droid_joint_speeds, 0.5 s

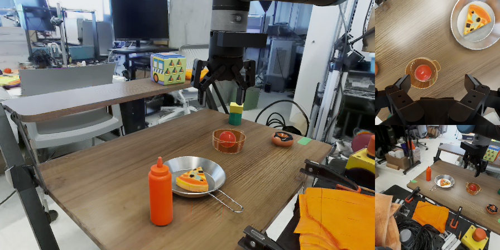R joints -201 -69 108 -129 -90 -170, 566 -76 134, 0 0 -100, 51 86 0, 85. Camera 245 400 302, 62 -70 -37, -74 -67 4

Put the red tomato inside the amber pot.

[0.00, 0.00, 0.00, 0.00, 0.00, 0.00, 0.00]
